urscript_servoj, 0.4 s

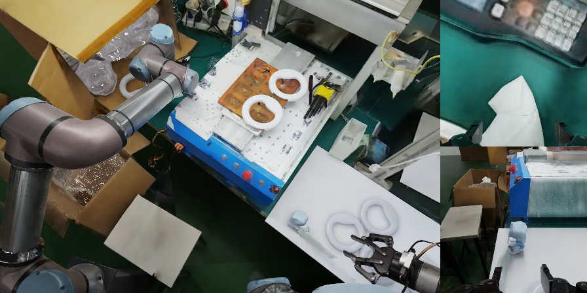R joints 21 -84 121 -83 -59 29, 351 -461 133, 26 74 -62, 94 -34 -1, 49. L joints 79 -39 61 -110 -85 -106, 799 310 28, -1 10 -99, -100 -9 1, 87. Camera 186 -100 994, 39 11 -91, 28 -96 0
servoj([0.3663, -1.4628, 2.1056, -1.4403, -1.0238, 0.5023]) # right
rq_move(111) # right
servoj([1.3744, -0.6808, 1.0711, -1.9262, -1.4798, -1.8461]) # left
rq_move(1) # left

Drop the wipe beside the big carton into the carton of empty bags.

rq_move(112) # right
servoj([1.3756, -0.6665, 1.0863, -1.9555, -1.4799, -1.8448]) # left
rq_move(0) # left
